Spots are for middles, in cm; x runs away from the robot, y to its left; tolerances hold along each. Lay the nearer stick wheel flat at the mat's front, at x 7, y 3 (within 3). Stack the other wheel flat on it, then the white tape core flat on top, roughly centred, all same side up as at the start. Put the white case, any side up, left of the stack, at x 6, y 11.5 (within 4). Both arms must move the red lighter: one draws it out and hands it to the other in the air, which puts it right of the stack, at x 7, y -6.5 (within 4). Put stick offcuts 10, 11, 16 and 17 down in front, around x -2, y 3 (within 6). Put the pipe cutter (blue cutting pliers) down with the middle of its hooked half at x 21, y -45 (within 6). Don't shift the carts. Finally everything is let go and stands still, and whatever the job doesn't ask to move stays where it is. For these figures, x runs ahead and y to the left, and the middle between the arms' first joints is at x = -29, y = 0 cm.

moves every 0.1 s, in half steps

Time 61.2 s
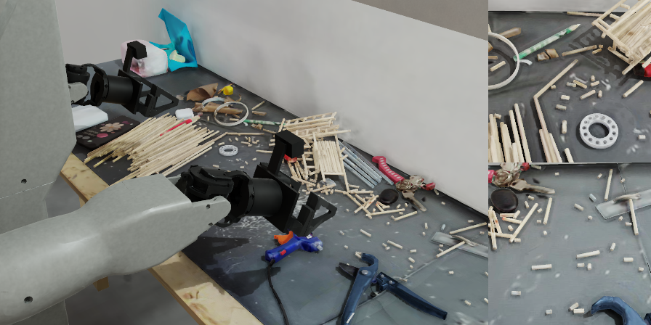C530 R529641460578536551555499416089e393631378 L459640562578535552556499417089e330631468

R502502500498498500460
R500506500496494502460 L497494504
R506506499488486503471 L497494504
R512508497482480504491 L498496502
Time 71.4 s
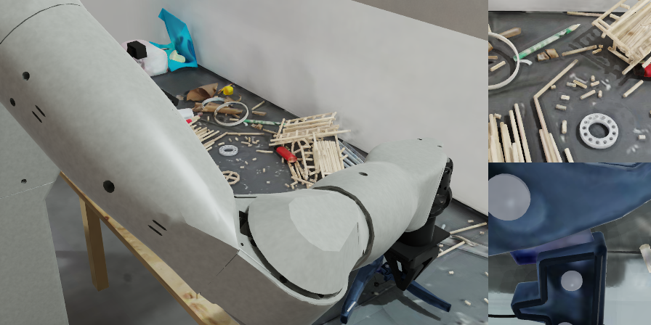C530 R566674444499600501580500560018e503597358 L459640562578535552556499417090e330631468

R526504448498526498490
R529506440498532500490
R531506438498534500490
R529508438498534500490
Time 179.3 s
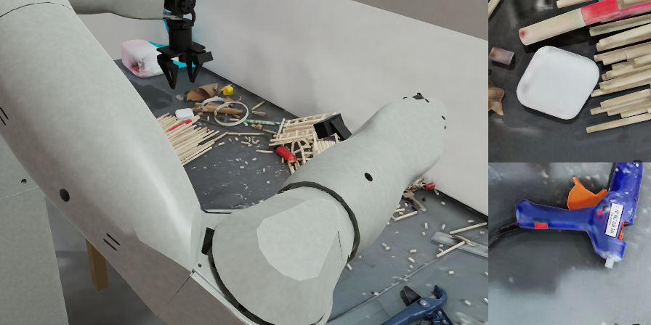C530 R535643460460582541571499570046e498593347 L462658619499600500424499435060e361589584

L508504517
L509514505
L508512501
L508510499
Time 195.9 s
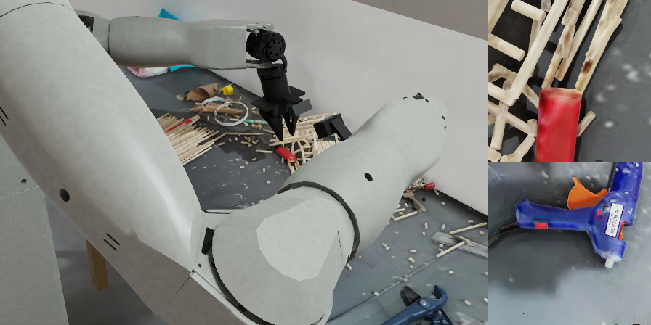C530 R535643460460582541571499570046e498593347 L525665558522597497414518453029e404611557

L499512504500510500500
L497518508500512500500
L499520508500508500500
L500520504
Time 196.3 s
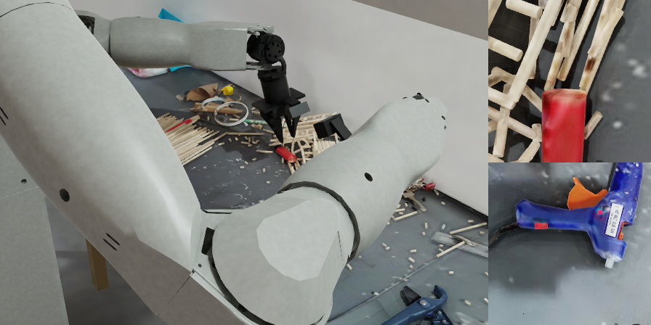C530 R535643460460582541571499570046e498593347 L525666560523597495411519458029e404611557

L502518500
L503518496
L503518494
L501520496
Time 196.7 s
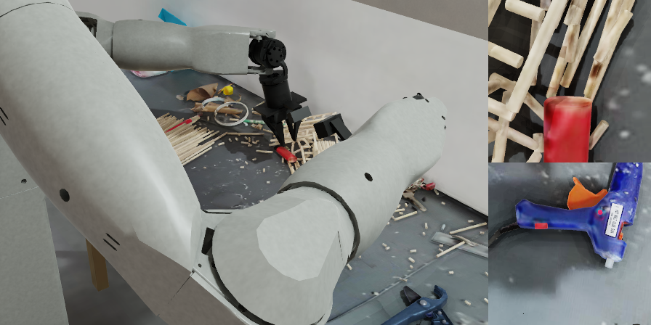C530 R536643460460582541571499570046e498593347 L526669560523597495411519458029e405612556

L500516496
L498512498
L496508499
L496506499
L498506498
L498504498
L498504498
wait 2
L500504498
L500508496
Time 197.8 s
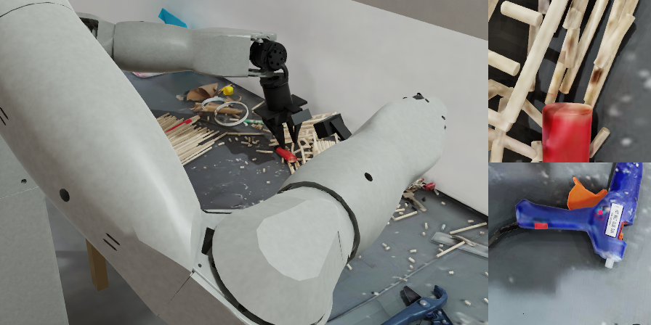C530 R536643460460582541571499570046e498593347 L527671560523597495411519458029e406612555

L497514494
L497522490
L497526490
L499526492
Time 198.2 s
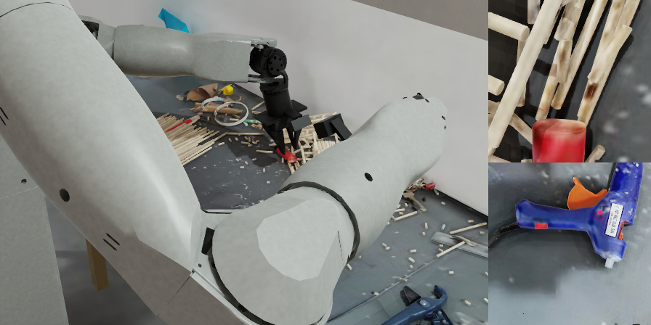C530 R536643460460582541571499570046e498593347 L527673559523597495411519458029e406613554

L501520496
L502512498
L502510498
L504514498
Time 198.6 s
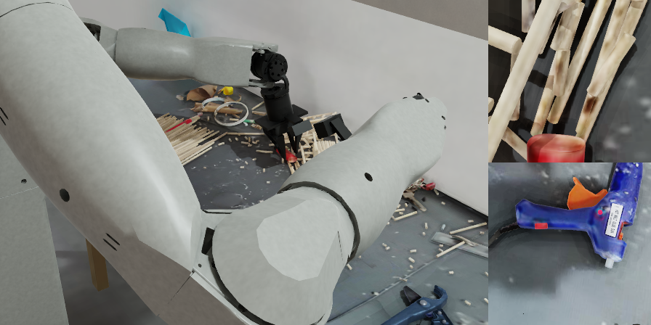C530 R536643460460582541571499570046e498593347 L527676558523597495411519458029e407613553

L502514498
L502512498
L500510498
L500508500500498500487
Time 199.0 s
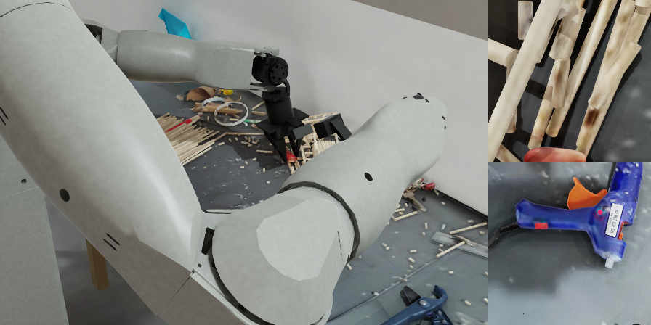C530 R536643460460582541571499570046e498593347 L528678558523597495411519458027e408613552

L500504500500500500487
L498504498500500500493
L498504500500500502493
L498504500500500502493
hold
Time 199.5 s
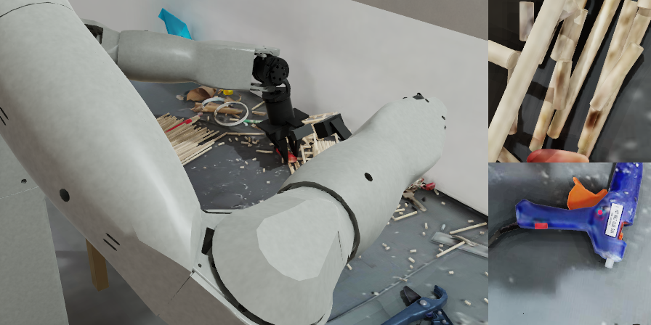C530 R536643460460582541571499570046e498593347 L528678558523597495411519458024e408613552

hold
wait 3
R498500502502500502500 L496500499
R497500504502502504500 L496498497
R492502513507502507500 L489496495
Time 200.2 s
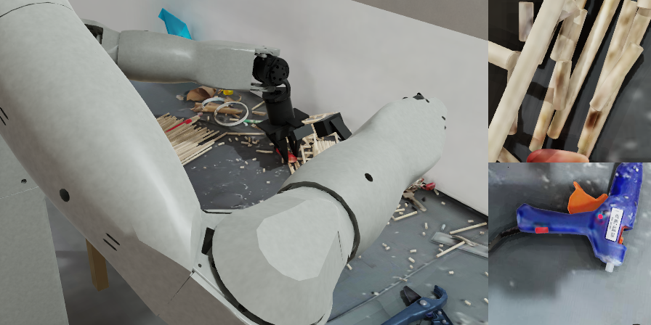C530 R535642460459581542571499570046e498593347 L528678558523597495411519458023e408613552

R490504519511504509500 L485494492
R483508526516506512500 L470494488
R477510529518506514500 L458490485
R474512533520508518500 L452488484
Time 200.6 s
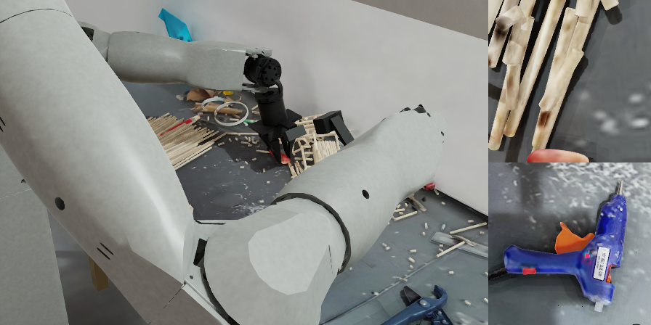C530 R532642466455572553574497567046e495597348 L522677555523597495411519458023e402615553

R472512538522508517500 L452486486
R474512535520508518500 L460464485491498495490
R476512533520506516500 L466440484485498490490
R483510524516504512500 L475444491487498492504
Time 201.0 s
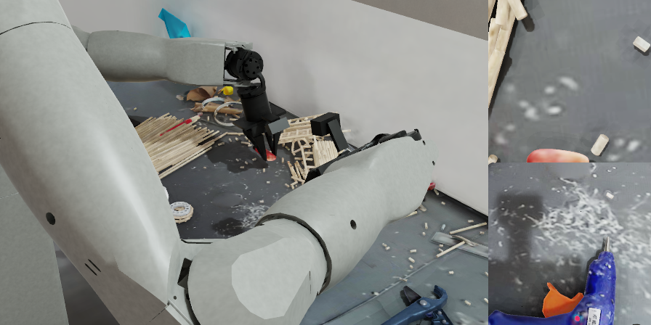C530 R528643473451559564578496563046e491603350 L514671550526596489412519457023e392617555

R483508524514506512500 L474448489485496490500
R483506528516506514500 L479438474476496487500
R485506524515506510500 L478452472480498488490
R481510527516506512500 L481470478478498489490
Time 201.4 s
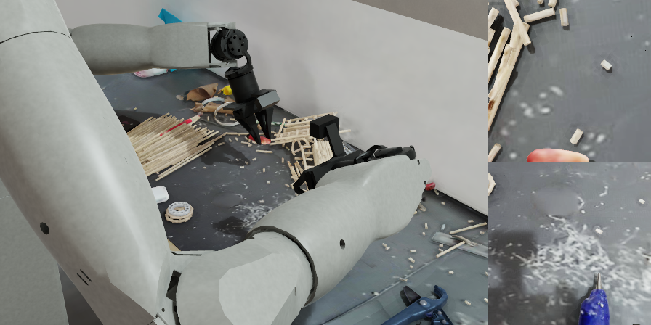C530 R526644477449548572580496560046e487608353 L511660546534591476415519452023e384618556

R476510531520506518500 L487472475470496484504
R477510539523508519500 L487470473465494480500
R475510539523510519500 L485472474468494482500
R474508537522508517500 L485472464468496482500
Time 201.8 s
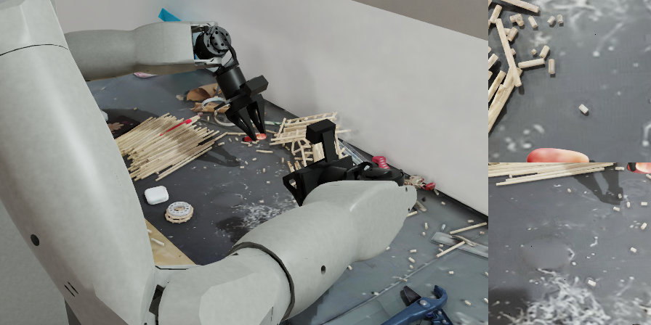C530 R521645484449530580584497555046e481615357 L509656542546579459419517443023e377623552

R474510537522508517500 L488470465468496482500
R477508539522510517500 L491466461465496480490
R477508539525510519500 L493466459465496480490
R474510537525508519500 L491466459465496480504
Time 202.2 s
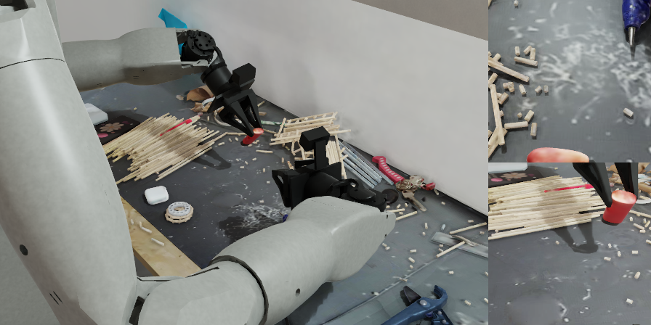C530 R517645492451510587587498549046e474622363 L507649535557560443424513437023e371628544

R476512537523508519500 L491466459467496480500
R476506537522508517500 L491466461467496480500
R478504537522508517500 L491464461465496480500
R477502539522508517500 L493464461465496480500
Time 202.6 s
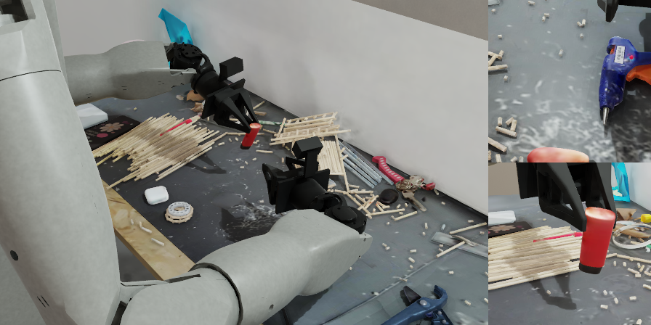C530 R514646499456491589590501544046e467628371 L506643527565536434427507432023e366633534

R477504541520508518500 L493464463465494480500
R477502539513504510500 L494470468472496483500
R480500533505502505500 L495476476480498488500
R487496526 L496480486487498492500
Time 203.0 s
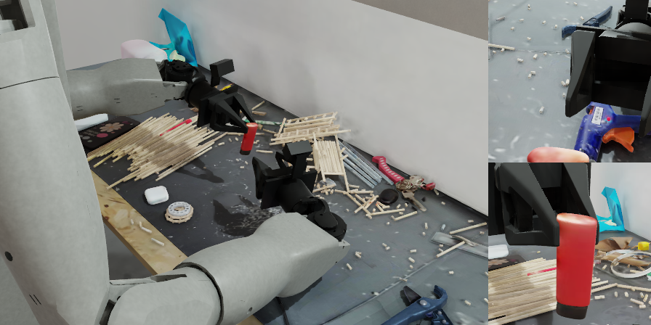C530 R509647506459481589591504542046e462632377 L504640521570518430429501429023e364636524

R492498519 L498480496491498491500
R494496517 L500480496493498493500
R494494519e490508517 L500482496493498495500
R494494519e490508517 L497482494493498495500
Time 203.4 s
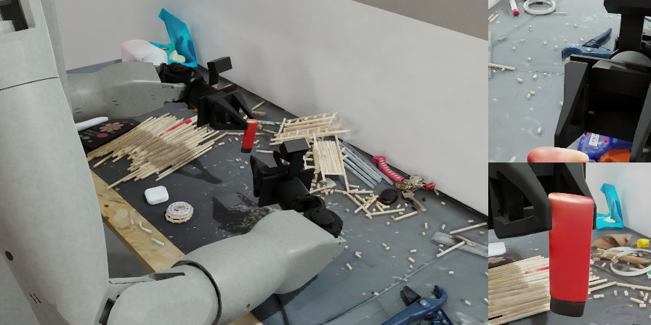C530 R509647508460482590591505542046e462633379 L504637520571512430430500429023e364637521

R490494519 L498484496491498493500
R492496515 L500482496491498493500
R497496510 L500486498495498495500
R499496506 L500490500
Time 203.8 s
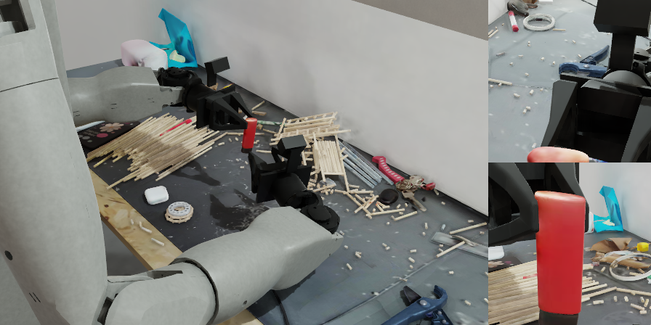C530 R508647510460481590591504541046e461634381 L504636518572507431430499428023e363638519

R499496504 L499492504
R500498504 L501490506
L501488506
L500490504
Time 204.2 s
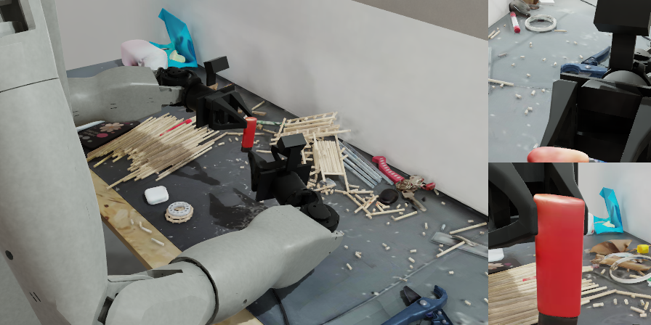C530 R508646511460481590591504541046e461634381 L504636518572506431431499428023e363638519

L500494502
hold
hold
R495498507
R490496513
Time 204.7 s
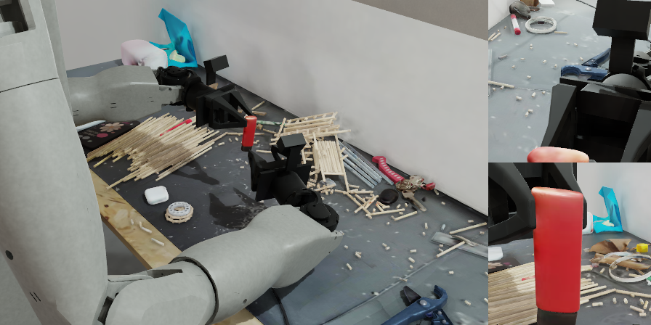C530 R508646511460481590591504541046e461634381 L504635518572506431431499428023e363638519

R481492525500498502500
R477490529
R481490527500498502500
R489490522
